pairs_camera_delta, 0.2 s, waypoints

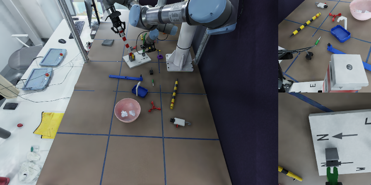R 54 -458 1429, -23 9 97, -91 33 -25, 16. L -149 -511 1219, 40 84 35, -87 47 -14, 34. Camera 1016, -2 -58 -82

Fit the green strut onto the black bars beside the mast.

R: position x=-1 y=+6 z=-2 rotation rx=+0.5 ry=-1.1 rz=-4.2 grip=-16 | L: grip=+1
